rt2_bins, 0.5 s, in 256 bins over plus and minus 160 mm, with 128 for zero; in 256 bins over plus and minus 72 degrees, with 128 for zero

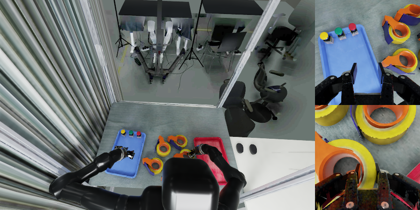R 447 -183 33, 16 45 -88, 76 -62 -18, 31. L 356 269 226, 52 -24 -82, -41 -91 1, 46. Camera -67 69 1284, 62 3 -78, 6 -100 2

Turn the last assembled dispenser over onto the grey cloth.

0 128 128 132 128 128 128 119 128 128 128 128 128 128 121
